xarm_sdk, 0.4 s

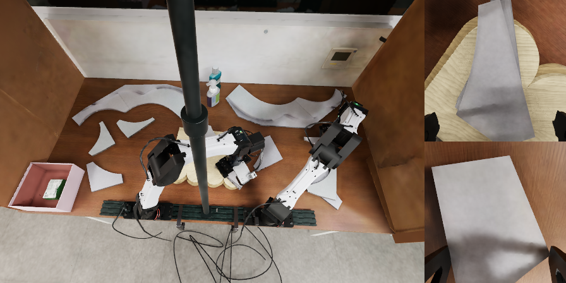R 354 -538 42, -4 3 -100, -100 -5 4, 72. L 179 -93 94, -1 2 -100, -59 80 2, 89. Camera -147 -30 916, 48 3 -87, 5 -100 -1
right.set_servo_cartesian([353.8, -538.5, 42.3, 177.9, 2.0, -87.4])
right.set_gripper_position(643)
left.set_servo_cartesian([178.9, -92.5, 93.7, 178.9, 0.4, -143.5])
left.set_gripper_position(794)

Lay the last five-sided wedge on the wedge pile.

right.set_servo_cartesian([323.5, -422.1, 120.8, 181.4, -1.6, -76.4])
right.set_gripper_position(283)
left.set_servo_cartesian([253.1, 5.4, 127.2, 181.6, -0.1, -125.1])
left.set_gripper_position(742)
